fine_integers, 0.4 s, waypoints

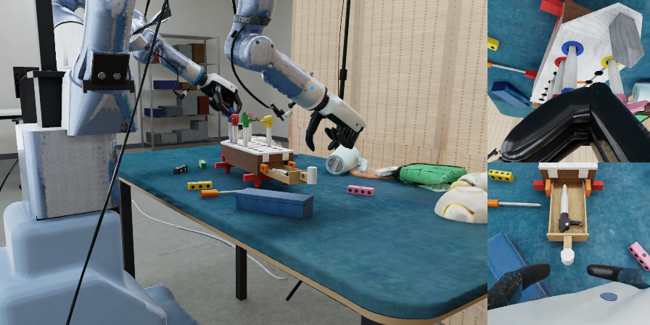R 403 -297 133, 8 64 -77, 99 -13 0, 39, tips -7 92 120, -23 122 145, -25 79 89, -39 79 74, -58 82 68. L 425 113 177, 12 -66 -74, 97 25 -6, 15, tips 2 99 116, 24 112 142, 24 77 86, 39 75 74, 56 75 66. Camera -234 -966 266, 54 82 -18, 84 -55 0
40264,-29678,13279,-19447,-17123,-7077,3887,-742,9236,12049,-2273,12204,14501,-2468,7900,8855,-3901,7909,7371,-5756,8221,6805,42527,11299,17727,15247,20106,-6469,1489,195,9879,11599,2362,11194,14180,2419,7740,8647,3948,7490,7430,5619,7520,6579

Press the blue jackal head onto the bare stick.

40280,-29682,13295,-19466,-17116,-7063,4467,-729,9283,11990,-2272,12153,14491,-2468,7900,8855,-3901,7909,7371,-5756,8221,6805,42627,11177,17874,15292,20051,-6423,0,198,9871,11615,2361,11178,14175,2415,7740,8639,3948,7490,7430,5619,7520,6578
